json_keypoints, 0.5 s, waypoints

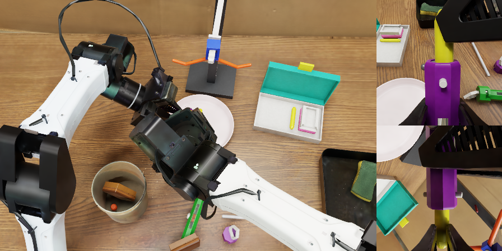R 344 -27 244, 85 -17 -50, 49 60 63, 11. L 362 13 193, -21 -86 -47, -97 23 1, 24. Camera -2 -2 867, 46 -1 -89, 1 -100 1
{"right": {"points": [241.7, -7.0, 303.6, 336.1, -36.5, 233.9, 351.2, -18.1, 253.5]}, "left": {"points": [387.3, 116.4, 249.5, 340.8, 18.5, 193.7, 383.6, 8.3, 193.2]}}

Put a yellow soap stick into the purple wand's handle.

{"right": {"points": [241.9, -6.7, 302.9, 329.9, -44.0, 225.0, 357.7, -10.2, 260.7]}, "left": {"points": [387.4, 116.4, 249.5, 352.5, 15.7, 193.6, 371.9, 11.0, 193.4]}}
